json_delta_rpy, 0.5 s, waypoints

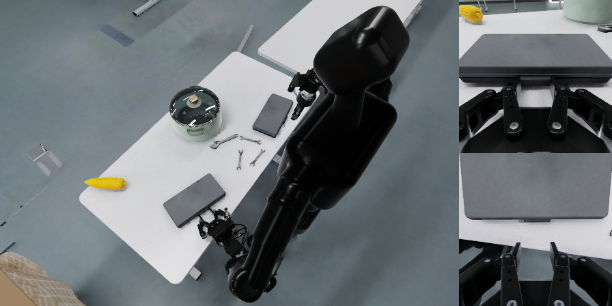R 256 -305 80, 17 4 -99, 23 -97 0, 43. L 263 319 13, 90 -18 -40, -20 -98 0, 48. Camera -53 507 1113, 34 -37 -86, -75 -66 -1

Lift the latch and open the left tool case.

{"right": {"position": {"x": -0.2, "y": 0.0, "z": -0.1}, "grip": 0.51}, "left": {"rotation": {"roll": 0.1, "pitch": 0.1, "yaw": 0.4}, "grip": 0.05}}
